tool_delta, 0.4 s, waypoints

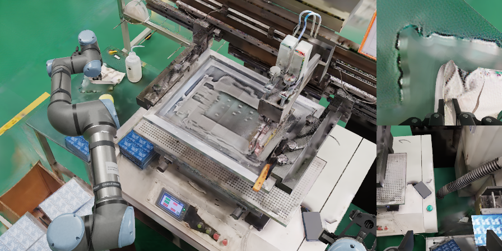R 393 1108 409, 33 86 39, 77 -1 -64, 88. L -429 1713 1491, 0 99 15, -1 -15 99, 13. Camera 1757, 0 82 58, 100 0 0

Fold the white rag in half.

L502508450500499505522
